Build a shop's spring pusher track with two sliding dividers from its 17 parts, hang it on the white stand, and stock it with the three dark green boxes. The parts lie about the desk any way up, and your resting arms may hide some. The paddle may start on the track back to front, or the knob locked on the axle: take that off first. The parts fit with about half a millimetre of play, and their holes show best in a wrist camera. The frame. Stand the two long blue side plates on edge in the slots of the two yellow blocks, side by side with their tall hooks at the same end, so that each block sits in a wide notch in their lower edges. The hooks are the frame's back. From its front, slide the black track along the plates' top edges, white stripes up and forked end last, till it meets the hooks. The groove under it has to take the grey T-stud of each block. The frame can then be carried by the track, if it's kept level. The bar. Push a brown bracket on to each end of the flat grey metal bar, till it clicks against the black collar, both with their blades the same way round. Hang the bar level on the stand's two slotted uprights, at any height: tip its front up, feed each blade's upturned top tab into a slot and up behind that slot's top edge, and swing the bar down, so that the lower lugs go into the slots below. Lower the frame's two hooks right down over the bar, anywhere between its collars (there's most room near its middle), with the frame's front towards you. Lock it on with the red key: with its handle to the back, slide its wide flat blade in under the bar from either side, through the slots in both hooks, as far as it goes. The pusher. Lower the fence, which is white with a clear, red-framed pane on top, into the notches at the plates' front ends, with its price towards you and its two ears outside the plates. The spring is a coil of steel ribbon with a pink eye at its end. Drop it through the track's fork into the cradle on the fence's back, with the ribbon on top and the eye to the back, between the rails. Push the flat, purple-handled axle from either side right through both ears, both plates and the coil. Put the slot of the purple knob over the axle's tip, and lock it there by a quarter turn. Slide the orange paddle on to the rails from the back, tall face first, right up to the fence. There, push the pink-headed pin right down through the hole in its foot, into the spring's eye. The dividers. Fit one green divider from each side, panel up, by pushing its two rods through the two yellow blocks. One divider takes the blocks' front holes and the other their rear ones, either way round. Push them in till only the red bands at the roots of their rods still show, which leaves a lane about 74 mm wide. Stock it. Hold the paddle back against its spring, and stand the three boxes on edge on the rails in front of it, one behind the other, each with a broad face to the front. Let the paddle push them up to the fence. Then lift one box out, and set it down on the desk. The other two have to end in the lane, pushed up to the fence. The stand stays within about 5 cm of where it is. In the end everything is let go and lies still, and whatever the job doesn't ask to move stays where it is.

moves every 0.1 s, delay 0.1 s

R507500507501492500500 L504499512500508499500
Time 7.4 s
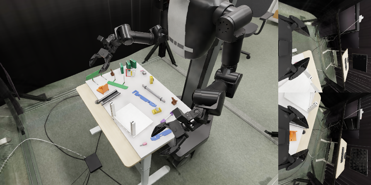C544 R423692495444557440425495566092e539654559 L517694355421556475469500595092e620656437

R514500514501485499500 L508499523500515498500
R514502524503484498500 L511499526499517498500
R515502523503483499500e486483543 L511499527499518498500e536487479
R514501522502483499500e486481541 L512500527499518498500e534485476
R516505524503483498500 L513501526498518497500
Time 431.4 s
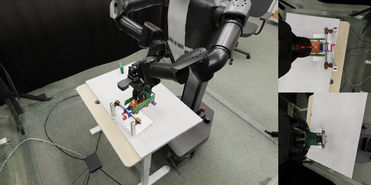C544 R513688452480596479568498427061e473606530 L499707439497600498432499573008e562607391

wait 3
R500503499
R499506498500500501490
R498512498
R500517500
R500518501
R500516501
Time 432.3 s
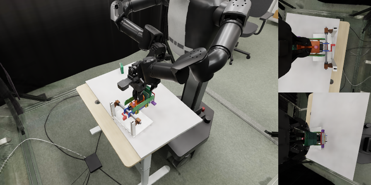C544 R513693451479596479568499427061e474608528 L499707439497600498432499573008e562607391

R499512501
R499509501
R500508500
R500509500
R500508501
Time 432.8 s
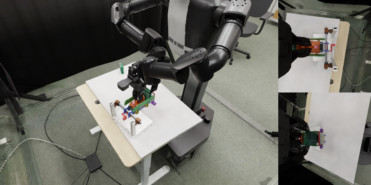C544 R513698451479596479568499427061e474610528 L499707439497600498432499573008e562607391

R499507501
R500507500
R500505500
R500502501
R500502501
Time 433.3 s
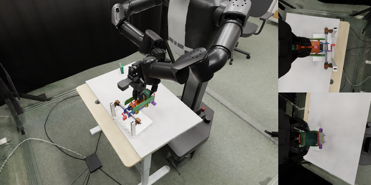C544 R513700451479596479568499427061e475611528 L500708439498600498432500573008e562607391

R500502501
R500502501
R500502501
R500502501
R500502501
R500502501
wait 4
R500502501501500500519
R500502501501500500519
R499501501500500500516
R500499500500499500507
hold
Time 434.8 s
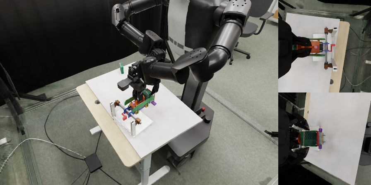C544 R513701451479596479568499427078e475611528 L499708439498600498432500573008e562607391

hold
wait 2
R502486503
R505474507
R498480516496503496500
R489493526493504493500
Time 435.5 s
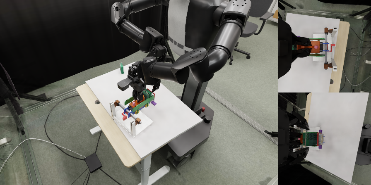C544 R515694455482596478568496427079e474609534 L499708439498600498432500573008e562607391

R486500530495505494500
R489505531495504494500
R488508531494504493500
R485510536495505493500
R486509534495505493500
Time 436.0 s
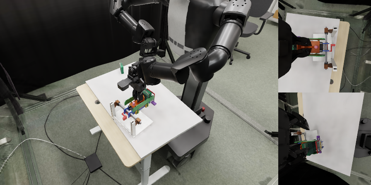C544 R507696470491594467561479423079e474604560 L499708439498600498432500573008e562607391

R486510535495505493500
R485510534495505494500
R485510535496506495500
R484510535496507496500
R484510535497507496500
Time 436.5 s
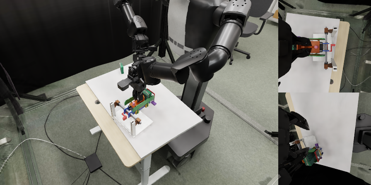C544 R501700484498591459552466422079e482597582 L499707439497600498432500573008e562607391

R484511535498508497500
R483510534499509498500
R485511535499509498500
R484510535500509499505
R485511536501510499505
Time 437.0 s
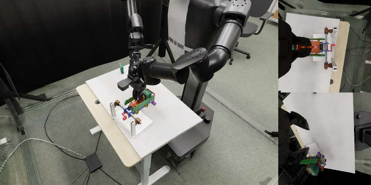C544 R492705503495589456537460416079e493591597 L499708439497600498432500573008e562607391

R485510534500510500500
R484510535501509500500
R485510535502508500500
R484510534502507501500
R485511534504506501500
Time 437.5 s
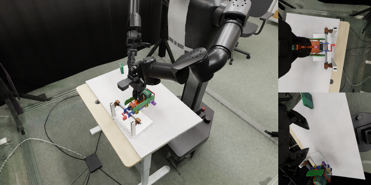C544 R484710519489590457524461411083e501587603 L499707439497600498432500573008e562607391

R484510535505504502500
R485509534505503502500
R485510535507502503500
R485510534509500503500
R485509534509500503500
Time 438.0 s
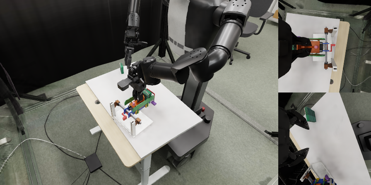C544 R477715536484593468522472406083e504585606 L499707439497600498432500573008e562607391

R482508533509499504500
R484509534510498504500
R484508531509499504500
R490505519506499502500
R493504515505499501500
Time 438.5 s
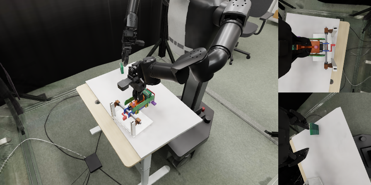C544 R470719550479596481525487404083e504585606 L499707439497600498432500573008e562607391

R492504515505499502500
R492504516505499502500
R494503512504499501500
R495503510503499501500
R495502508
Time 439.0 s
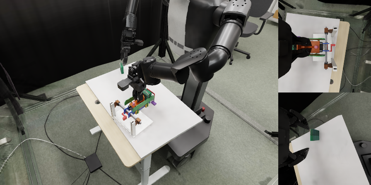C544 R466720557477597488526495404083e504585605 L499707439497600498432500573008e562607391

R496502507502500501500
R496502507503500501500
R497502507
R497502507502499501500
R498501505
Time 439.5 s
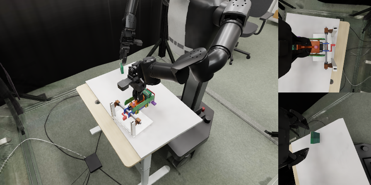C544 R464721560475597491527498404083e503585605 L499707439497600498432500573008e562607391

R500501502
hold
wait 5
R498509500
R497519500
R498521500
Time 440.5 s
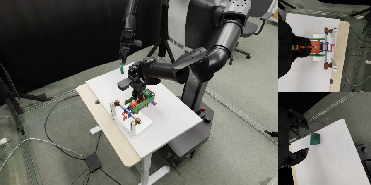C544 R463725561474596492528500404083e501587604 L499707439497600498432500573008e562607391

R499518500
R499510500500501500460
R501503500500501500460
R501501501500500500460
R501501500500500499460
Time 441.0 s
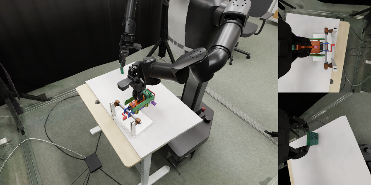C544 R462729561474596493527500404061e498590601 L499707439497600498432500573008e562607391

R502501501500500499460
R502501501500500500460
R502495501
R502488501
R500479499
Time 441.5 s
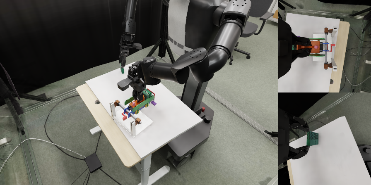C544 R464728562475597493527500404061e499589602 L499707439497600498432500573008e562607391

R496472496
R496482497
R496493497
R499498497
R499498498
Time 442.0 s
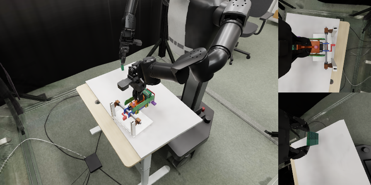C544 R463721561475597493527500404061e503585605 L499707439497600498432500573008e562607391

R498498498
R498499498
R499499499
R499499499
R499499499
R499499499
R499499499
R499499499
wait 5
R503483484500498500490
R506466468500495500490
R504458456498494501490
R503457457498495501490
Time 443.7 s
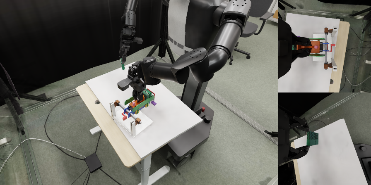C544 R465713553475597492531500405061e505584606 L499707439497600498432500573008e562607391

R504458459499495500490
R504458459499494501490
R506460457499494502490
R510463456499494501490
R513474458499493500490
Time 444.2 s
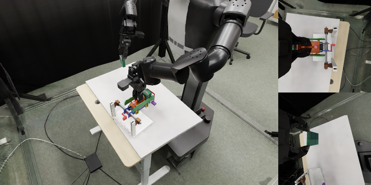C544 R469692533476596490539500408061e505582606 L499707439497600498432500573008e562607391

R513484464499494501490
R515488467499495501490
R511493479499496500490
R512497479499496500490
R516499474500496500490
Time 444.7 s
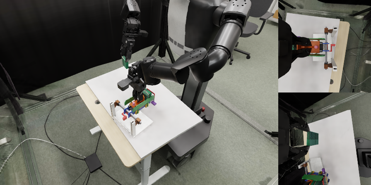C544 R475684517475596486548499412061e497585600 L499707439497600498432500573008e562607391

R523500468500495499490
R517501481500496499490
R517502481500496500490
R519502476500496500490
R525502470500494499490
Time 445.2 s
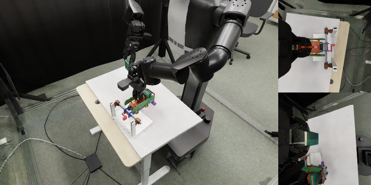C544 R482684505476596484553499415061e489589593 L499707439497600498432500573008e562607391

R516502482500497500490
R517502481500497499490
R520502476501496500490
R523502470500495500490
R516503482500497499490
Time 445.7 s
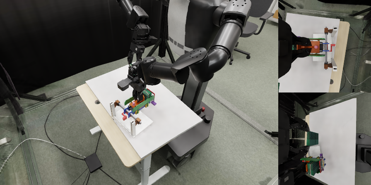C544 R491684492476595482559499419061e480595580 L499707439497600498432500573008e562607391

R515503482500497499490
R517503476500497500490
R523503470500496500490
R515502481
R514502481500497500490
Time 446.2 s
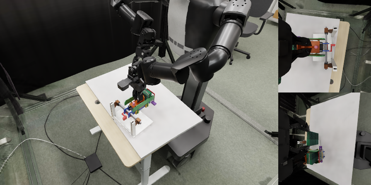C544 R501684479478595480564499423061e474602563 L499707439497600498432500573008e562607391

R517503475500497501490
R522503469500496500490
R515502481
R512502482
R514503479500499500490e498504468
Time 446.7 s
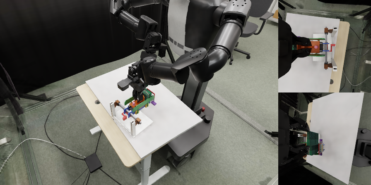C544 R508685469478595479567499426061e472606550 L499707439497600498432500573008e562607391

R516502478e499502468
R510502485500498501490
R508503488
R507503490
R506503492
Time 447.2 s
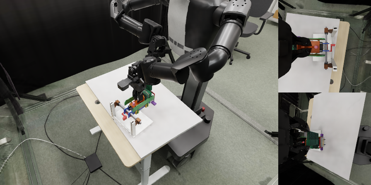C544 R513686460478595478569499427061e472608538 L499707439497600498432500573008e562607391

R505503493
R504502494e500496486
R505502494e499495486
R503502494
R504502495
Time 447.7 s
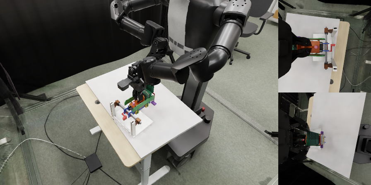C544 R516686456478595478569499427061e473608532 L499707439497600498432500573008e562607391

R502501497
hold
hold
hold
R500505500
R499509499
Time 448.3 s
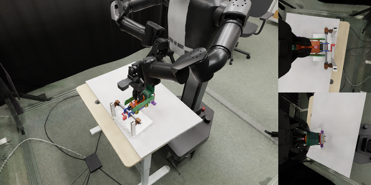C544 R516687455478595478569499427061e473608531 L499707439497600498432500573008e562607391

R500514500
R500516501
R501517502
R501515502
R502512502e501501495
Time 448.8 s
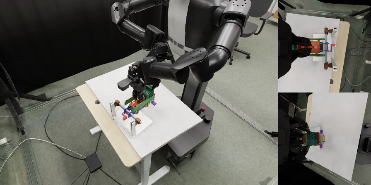C544 R516694454478595478568499427061e474610530 L499707439497600498432500573008e562607391

R501510501e501500495
R499508500
R499508500
R501507501
R502507502
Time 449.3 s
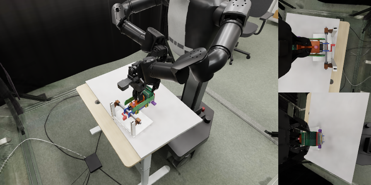C544 R516697454478595478568499427061e475611529 L499707439497600498432500573008e562607391

R501507501
R501505501
R501503501
R501502501
R501502501
R501502501
R501502501
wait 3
R500501501500500500519
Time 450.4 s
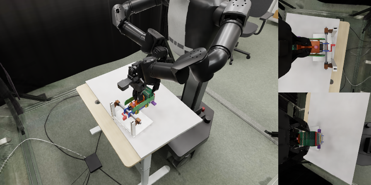C544 R516699454478595478568499427061e475612529 L500708439498600498432500573008e562607391

R500501501500500500519
R500501501501500500516
R499499499500500500507
R499498499
R500498499
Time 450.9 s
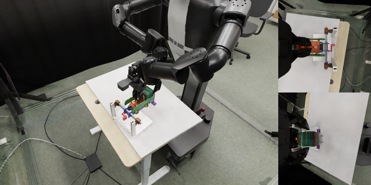C544 R516700455478595478568499427079e475612529 L499708439497600498432500573008e562607391

R499498499
R500498499
R501490501
R503483503
R503478502
R503478502
R501486500
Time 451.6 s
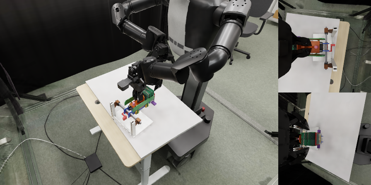C544 R518693456478595479569499427079e474611530 L499708439497600498432500573008e562607391

R500493499
R498497499
R498497499
R498497499
R498497499
R499497499
R499497499
R499498499
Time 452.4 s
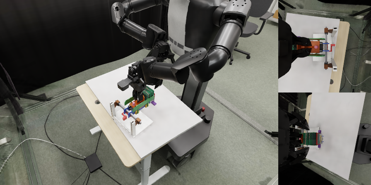C544 R518692456478595478569499427079e474610530 L499708439497600498432500573008e562607391

R499498499
R499498499
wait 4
L502501502
L504501503
L506501505
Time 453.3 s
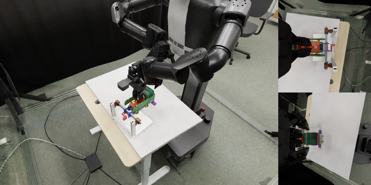C544 R518691456478595478569499427079e474610530 L499707439497600498431499573008e562607391

L507501506
L509501508
L510501509
L510502509
L509502508
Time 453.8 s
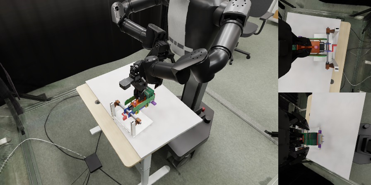C544 R518691456478595478569499427079e474610530 L501707441497600498431499572008e562607390

L507502506
L505501504
L504501503
L504502503
L503502503
L503502503
L504501503
L504501503
L503502503
L503502503
L503502502
L503501503
L503501503
L503502502500501499514
L503502503500501499514
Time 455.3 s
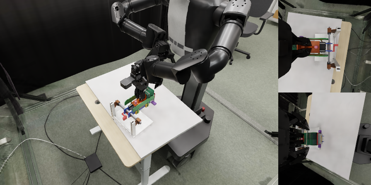C544 R518691456478595478569499427079e474610530 L502707442497600498431499572008e563607390

L503501503500501499511
L504502502500500499505
L504502501
L505503502
L505503502
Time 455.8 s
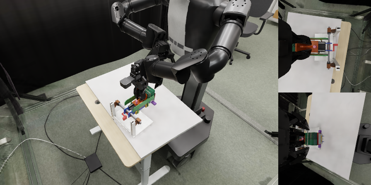C544 R518691456478595478569499427079e474610530 L502707442497600498431499572020e563606390

L505503502
L505503502
L505489502
L506475502
L503466499501502500500
L505465496501504500500
L505479496
R501501501504500496500 L511491487501507501500
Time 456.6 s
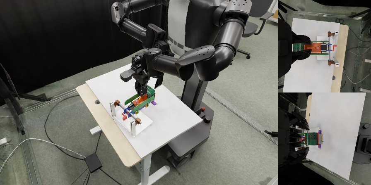C544 R518691456478595478569499427079e474609530 L504693441497600498433499574020e567600385

R503501502508500492500e497488493 L520497477502512501500
R499499499508501492500e496487493 L521498470502511501500
R500499499509500490505 L521499471503514501500
R502501500511500487505 L522500471503518501500
R499499497506501493500 L517501473502518502500
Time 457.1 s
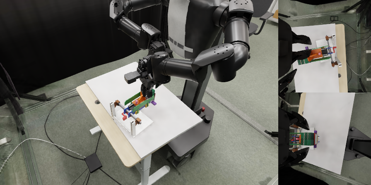C544 R521692459498600497569499428082e473605528 L513691429494600505456493590020e577595378

R497499495 L513501480502517502500e517497493
L512502485502518502500e512500495
L510502487503518503500
L510501488503518503500
L509500487502518503500
